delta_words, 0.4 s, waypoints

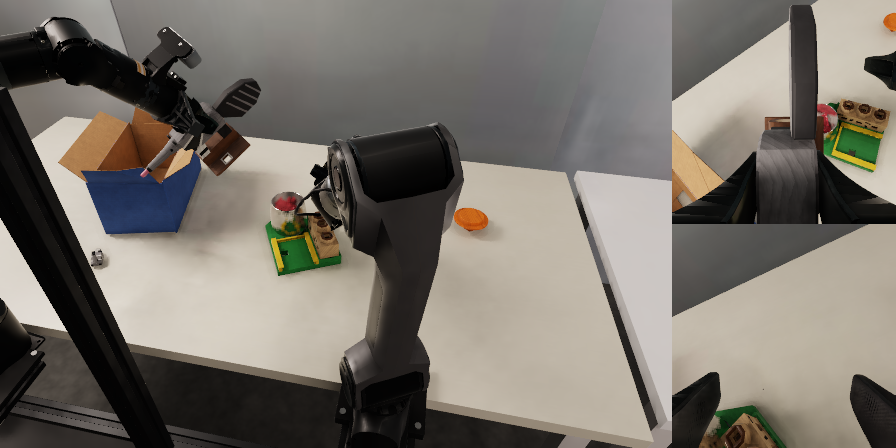R 49 495 683, 21 54 82, 83 34 -43, 91. L -213 352 684, 47 70 54, 64 15 -75, 34. Camera 630, 1 64 77, 100 -1 0

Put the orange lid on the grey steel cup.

R right 150 down 62 away 24 tipnear 12 cw 24 tipright 13 open 3 L right 60 down 79 near 79 tipnear 6 cw 25 tipleft 13 close 34
